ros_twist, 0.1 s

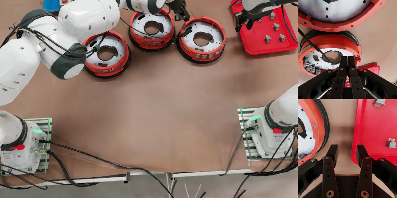R 421 -465 116, -5 -4 -100, 16 -99 3, 38. L 491 -211 121, 4 -48 -88, 97 -20 15, 0. Camera -249 8 1085, 34 -2 -94, -7 -100 0

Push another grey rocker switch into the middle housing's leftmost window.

right_twist: {linear: {x: 0.110, y: -0.088, z: -0.008}, angular: {x: 0.01, y: 0.08, z: -0.33}}
right_gripper: {position: 0.038}
left_twist: {linear: {x: 0.075, y: 0.126, z: -0.003}, angular: {x: 0.11, y: 0.11, z: -0.16}}
left_gripper: {position: 0.000}
